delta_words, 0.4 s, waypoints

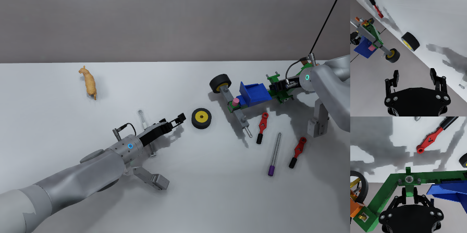R 282 950 562, -28 87 42, -92 -11 -38, 16. L -10 983 468, 64 40 66, -64 75 17, 70. Camera 1052, 0 90 44, 100 0 0

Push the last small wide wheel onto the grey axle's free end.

R right 0 close 16 L right 33 down 1 away 4 tipaway 3 cw 10 tipleft 24 open 1
